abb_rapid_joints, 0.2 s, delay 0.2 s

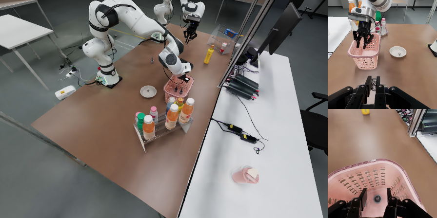R joints -4 25 13 -109 48 141 -104, 664 -328 183, 17 58 -80, 97 -26 2, 42. L joints -27 16 -14 -106 -67 142 99, 530 -9 343, 5 -82 -58, -100 -7 0, 13. Camera 844 -1156 876, -22 55 -81, 88 46 7
T_ROB_R: MoveAbsJ [-3.8,25.5,12.6,-109.2,48.3,140.7,-104.0], vmax, fine, tool0;
T_ROB_R: g_MoveTo 41.7;
T_ROB_L: MoveAbsJ [-27.0,16.5,-13.6,-106.2,-67.2,141.9,99.0], vmax, fine, tool0;
T_ROB_L: g_MoveTo 13.2;

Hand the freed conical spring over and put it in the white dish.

T_ROB_R: MoveAbsJ [-1.2,16.3,15.7,-112.3,49.2,134.1,-100.5], vmax, fine, tool0;
T_ROB_R: g_MoveTo 42.1;
T_ROB_L: g_MoveTo 0.2;
